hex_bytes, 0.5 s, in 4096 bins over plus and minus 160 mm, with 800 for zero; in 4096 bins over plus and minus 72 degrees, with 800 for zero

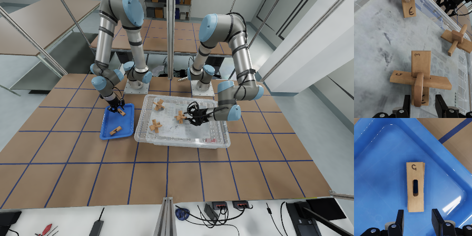R -445 747 486, 0 100 0, 59 0 81, 42. L 101 589 356, -66 68 33, -21 -59 78, 38. Camera 819, 5 87 50, 100 -6 0

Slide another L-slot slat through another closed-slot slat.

7FD7F57F58057FF8018386C2A4358F8257B58028F0
